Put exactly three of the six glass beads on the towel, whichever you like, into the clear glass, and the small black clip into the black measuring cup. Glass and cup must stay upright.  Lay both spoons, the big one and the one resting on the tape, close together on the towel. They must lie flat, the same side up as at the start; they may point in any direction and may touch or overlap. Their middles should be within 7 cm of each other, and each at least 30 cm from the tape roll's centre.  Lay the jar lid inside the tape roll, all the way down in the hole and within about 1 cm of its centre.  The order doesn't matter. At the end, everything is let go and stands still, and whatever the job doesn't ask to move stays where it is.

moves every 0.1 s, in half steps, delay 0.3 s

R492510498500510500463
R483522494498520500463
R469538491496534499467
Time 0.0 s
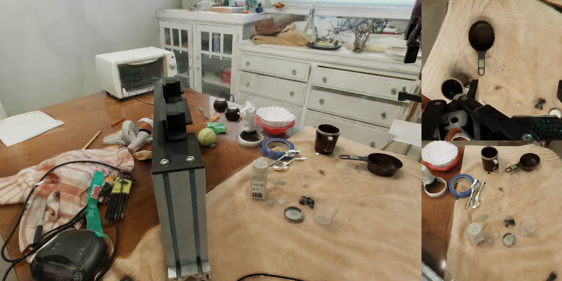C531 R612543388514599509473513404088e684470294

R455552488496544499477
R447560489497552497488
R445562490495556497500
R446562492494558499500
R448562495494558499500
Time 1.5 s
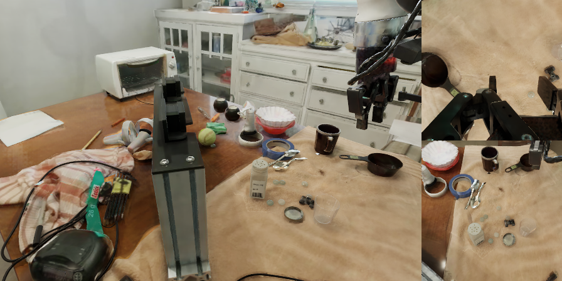C531 R590571381513598488410507456052e660462309

R444556496495558503500
R444558494495558503500
R444558492495558503500
R447560489495558503500
R450562487495558503500
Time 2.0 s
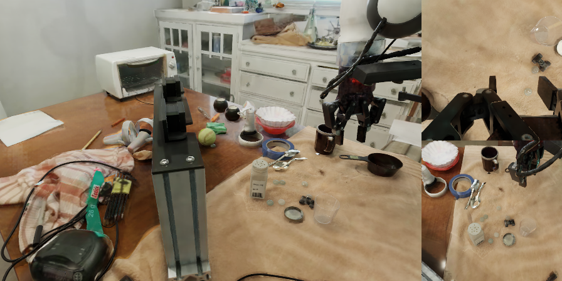C531 R580581379505598481401504490052e652461316

R450564487497558503500
R450572487497558503500
R452576485497556503500
R464562488498542502500
R473558490498532502500
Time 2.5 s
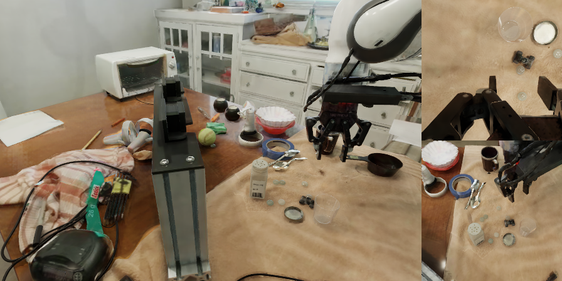C531 R571592378496598478403501525052e645462322

R481550492498522502500
R485546495500518502500
R487540493500514502500
R487534493500512500500
R490528492500510500500
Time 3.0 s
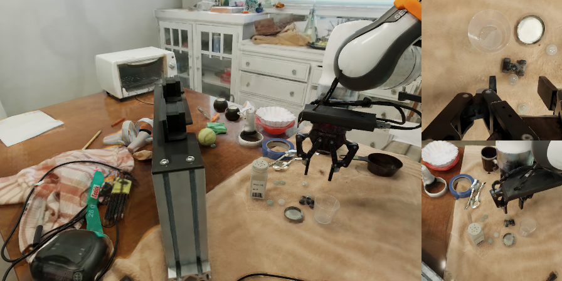C531 R565604376490597479411501546052e637464327

R489524494500510500500
R489520494500510502500
R489520494500510502500
R491520494500508502500
R493516494500506502500
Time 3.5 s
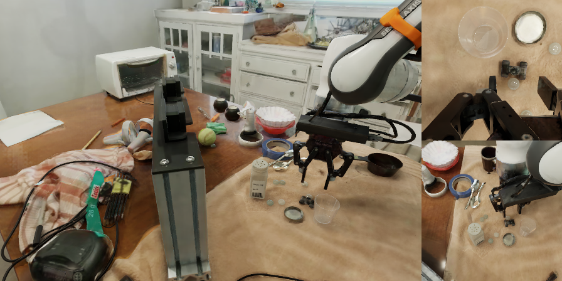C531 R564610376489597479413501550052e633465330

R493510494
R495504495
R495500495
R495500495
R495500495
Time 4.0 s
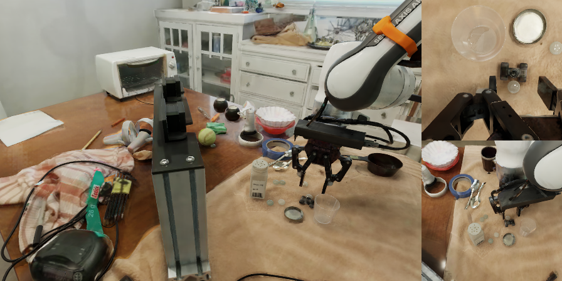C531 R564612376488597479415501553052e631466331

R495500495
R495500495
R495500495
R495500495
R499500496
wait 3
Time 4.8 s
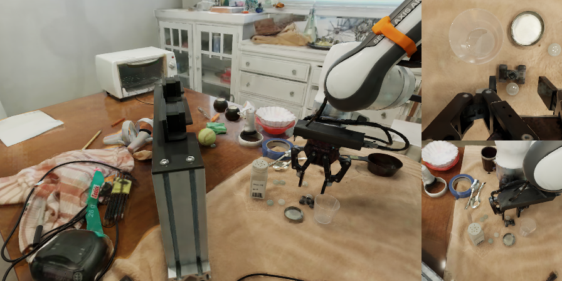C531 R563613376487597479415500553052e631466331

R500506498
R500512498
R501516496
R501520496
R501522496
R498522498
R498522498
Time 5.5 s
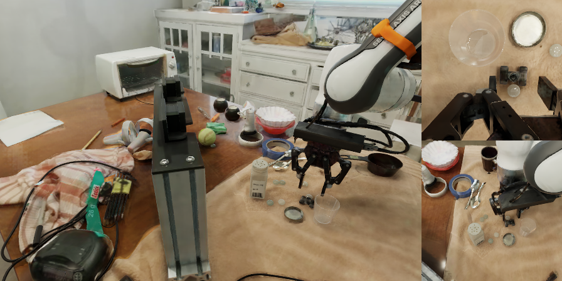C531 R563614375487597479416500554052e630466332

R498522500
R498522500
R498522500
R498518500
R498514500
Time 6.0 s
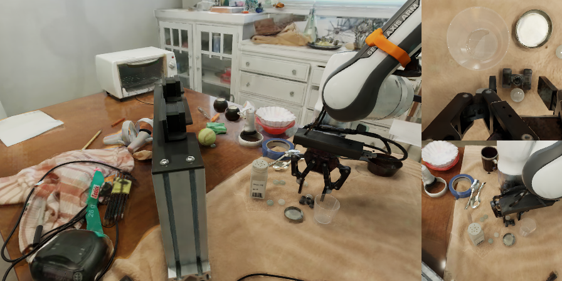C531 R563617374487597479416500554052e628467333

R498510500
R498508502
R498506502
R496506501
R496506501
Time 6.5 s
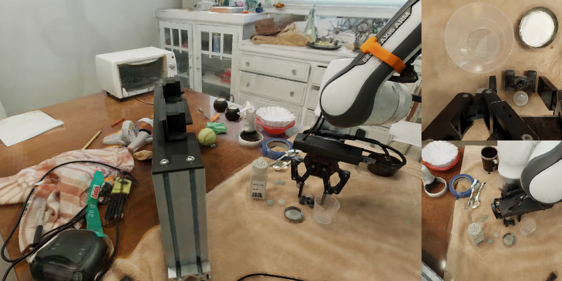C531 R563620374487597479416500554052e626468335

R496506501
R497506503
R497506503
R497506503
R495508503
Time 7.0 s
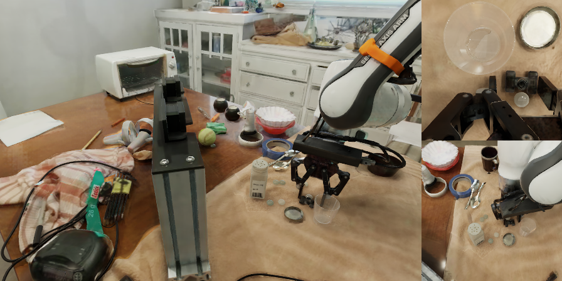C531 R563621374487597479416500554052e626469335

R495508503
R495508503
R495508503
R495506503
R495506503
